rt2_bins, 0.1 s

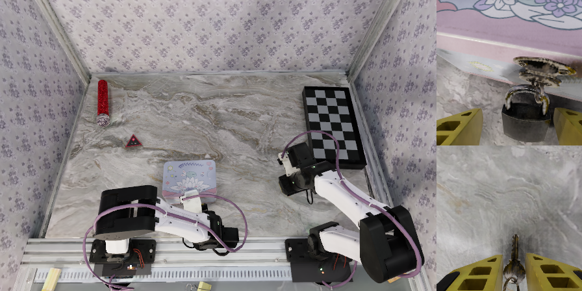R 210 -234 29, 29 10 -95, 33 -94 0, 15. L 123 103 18, 66 30 -69, 32 -94 -10, 53. Camera -175 0 952, 51 1 -86, 0 -100 -1

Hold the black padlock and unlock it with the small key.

0 139 134 129 128 128 131 227 128 128 128 128 129 128 108
